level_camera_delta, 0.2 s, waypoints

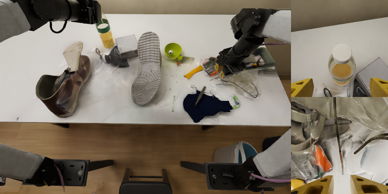R 308 492 316, -1 100 1, 32 1 -95, 16. L -198 321 457, 16 59 79, 98 -1 -20, 58. Camera 542, -1 92 39, 100 1 0

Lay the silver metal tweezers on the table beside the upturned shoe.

R497523501498494500499 L500500500500500500501
